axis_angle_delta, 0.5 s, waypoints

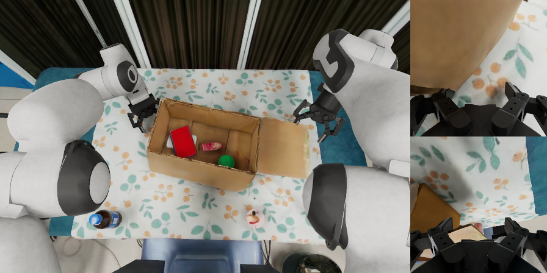R 545 -343 144, -56 32 -77, -49 -87 0, 85. L 609 212 20, -44 -28 -85, -55 83 1, 85. Camera 256 -13 839, 36 2 -93, 4 -100 -1

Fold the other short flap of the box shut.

right position: 0.0 -1.0 6.0; rotation: -0.18 0.58 0.80 1.1
left position: -0.1 0.0 0.0; rotation: -0.87 -0.01 0.49 0.9; gripper: 8.5
